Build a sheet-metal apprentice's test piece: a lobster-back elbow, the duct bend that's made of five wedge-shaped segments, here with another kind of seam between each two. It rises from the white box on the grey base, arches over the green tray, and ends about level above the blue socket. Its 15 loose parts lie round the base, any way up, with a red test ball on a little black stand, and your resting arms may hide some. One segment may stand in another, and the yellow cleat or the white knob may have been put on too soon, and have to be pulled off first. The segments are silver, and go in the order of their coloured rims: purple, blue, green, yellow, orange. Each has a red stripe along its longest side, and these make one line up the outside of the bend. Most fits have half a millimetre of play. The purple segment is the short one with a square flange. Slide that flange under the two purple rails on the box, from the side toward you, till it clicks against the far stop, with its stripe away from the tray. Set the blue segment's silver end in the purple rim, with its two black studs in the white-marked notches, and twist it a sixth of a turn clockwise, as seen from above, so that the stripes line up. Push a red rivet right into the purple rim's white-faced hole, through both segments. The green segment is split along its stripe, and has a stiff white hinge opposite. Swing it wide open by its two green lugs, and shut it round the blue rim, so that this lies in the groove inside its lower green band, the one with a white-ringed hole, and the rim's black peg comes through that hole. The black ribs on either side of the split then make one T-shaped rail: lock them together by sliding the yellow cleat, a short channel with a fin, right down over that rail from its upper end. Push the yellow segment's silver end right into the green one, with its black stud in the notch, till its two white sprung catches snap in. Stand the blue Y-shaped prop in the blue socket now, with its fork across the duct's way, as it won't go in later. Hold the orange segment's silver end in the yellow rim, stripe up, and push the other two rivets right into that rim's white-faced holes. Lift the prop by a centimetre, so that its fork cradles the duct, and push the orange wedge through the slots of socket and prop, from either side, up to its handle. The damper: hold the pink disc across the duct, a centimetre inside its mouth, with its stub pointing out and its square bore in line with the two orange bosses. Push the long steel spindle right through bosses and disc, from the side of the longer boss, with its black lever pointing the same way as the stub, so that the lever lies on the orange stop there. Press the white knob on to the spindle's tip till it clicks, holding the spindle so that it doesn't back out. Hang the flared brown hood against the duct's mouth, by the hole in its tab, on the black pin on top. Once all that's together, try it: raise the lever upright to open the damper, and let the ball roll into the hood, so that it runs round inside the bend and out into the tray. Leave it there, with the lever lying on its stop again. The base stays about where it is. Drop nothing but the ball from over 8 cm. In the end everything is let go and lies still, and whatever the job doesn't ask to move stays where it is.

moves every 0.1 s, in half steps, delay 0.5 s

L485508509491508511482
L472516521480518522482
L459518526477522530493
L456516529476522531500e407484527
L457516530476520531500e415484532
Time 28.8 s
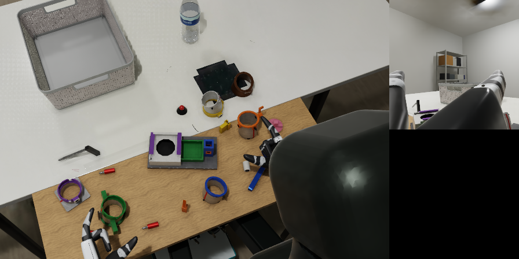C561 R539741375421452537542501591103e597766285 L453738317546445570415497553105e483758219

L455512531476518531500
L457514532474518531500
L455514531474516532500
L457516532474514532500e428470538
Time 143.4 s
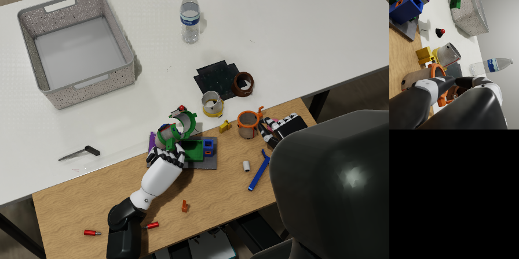C561 R542752390424529558501412547000e610763300 L485746370527523593568427498023e458754268

R415494485508486501500
R418496490506486500500
R421496491506486500500
R431496495507488499500
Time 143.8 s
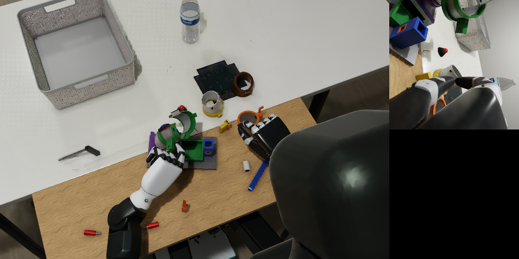C561 R530752388420528553497410543000e604764303 L485746370527523593568427498023e458754268

R456494497504492500500
R467498506
R472502515
R472504516
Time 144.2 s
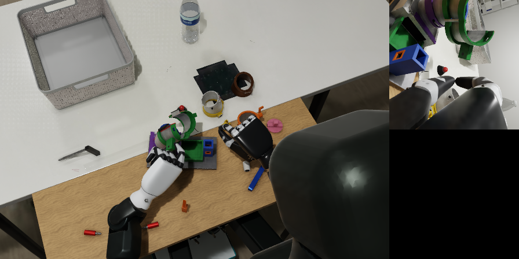C561 R516753386417527548493408539000e597764306 L485746370527523593568427498023e458754268

R475500514
R478500511
R479500509
R480500507
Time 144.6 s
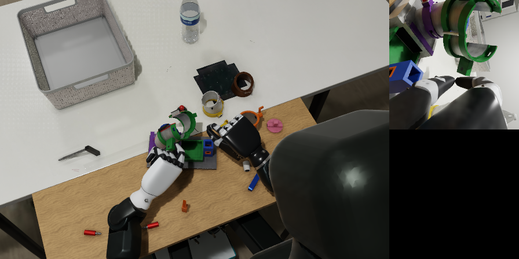C561 R509754388415526546491407537000e592763310 L485746370527523593568427498023e458754268

R480500507
R482500508
R486498503
R489496500
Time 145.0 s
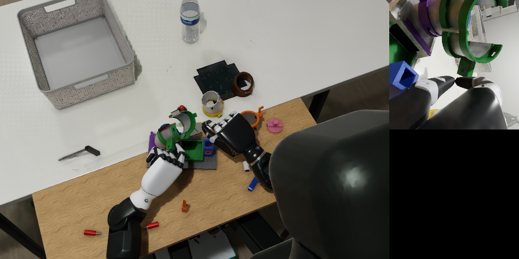C561 R506755390415526546491407537000e590762313 L485746370527523593568427498023e458754268

R493496497
R494498498
R494498498
R494496498
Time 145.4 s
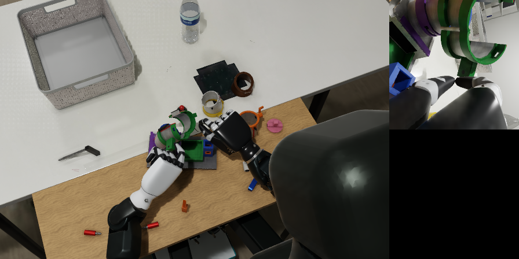C561 R504755392415526546491407537000e588762314 L485746370527523593568427498023e458754268

R494498498
R495500496
R497500497
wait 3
R497498503
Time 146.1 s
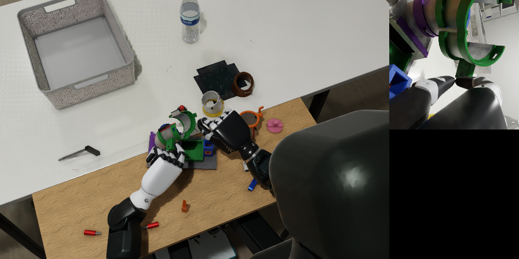C561 R503755392415526546491407536000e587761315 L485746370527523593568427498023e458754268

R491498507
R491496507
R491494507498498499500
R492494510
R494496508
R494496508502498501500
R492494510502496501500
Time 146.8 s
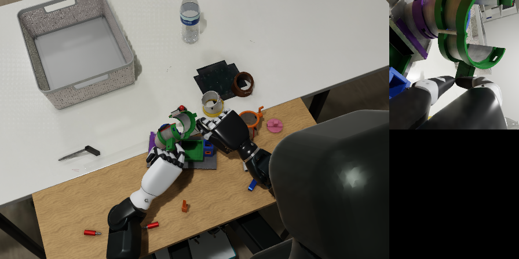C561 R502754393415526545491407536000e587761316 L485746370527523593568427498023e458754268

R489492511502494501500
R493490508
R493488508504496502500
R491488507504496502500e508488527
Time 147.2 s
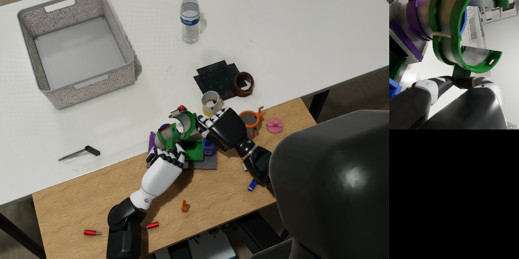C561 R500754393414526544490407535000e586760318 L485746370527523593568427498023e458754268

R488488508504494500500e509486532
R493490508505494498500
R494488508504496500500
R491488507504496502500
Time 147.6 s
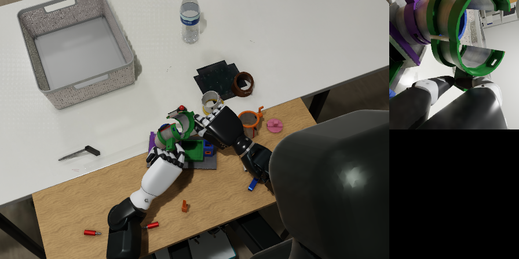C561 R498753394413526541489407535000e585759320 L485746370527523593568427498023e458754268

R487486505504494502500
R490488504
R492488503504496502500
R490488503504494502500e507486525
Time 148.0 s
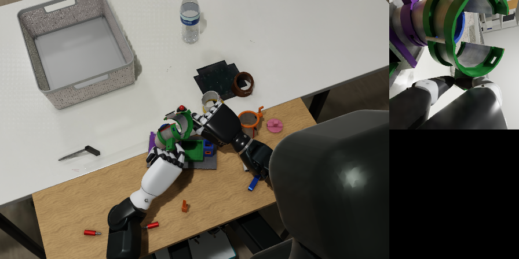C561 R496752395411525539487406532000e586758324 L485746370527523593568427498023e458754268

R488486504504494502500e508484529
R491488505504496500500
R494488504504496500500
R490488503504496502500
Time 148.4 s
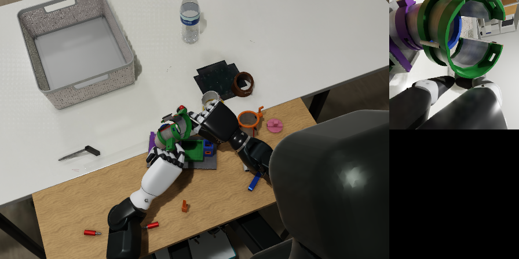C561 R494751395410524536486405530000e585756327 L485746370527523593568427498023e458754268

R488486502506494502500
R491488501504496502500
R491488501504496502500
R490488498504494500500e505486524
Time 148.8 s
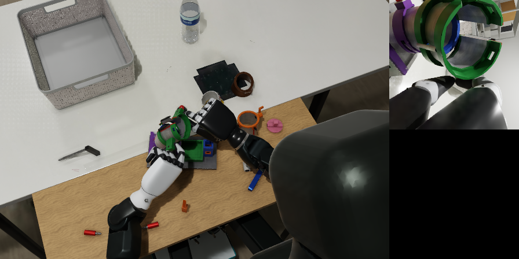C561 R492750395409524533485405527000e586754330 L485746370527523593568427498023e458754268

R486486497504494500500e506482526
R491488501504496500500
R493490501
R494488500
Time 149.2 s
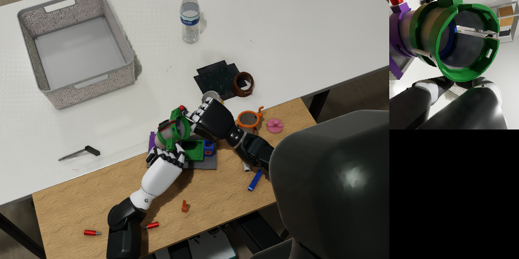C561 R490749394408523531485404525000e585753332 L485746370527523593568427498023e458754268

R494488500
R496490500
R496492500
R496490500
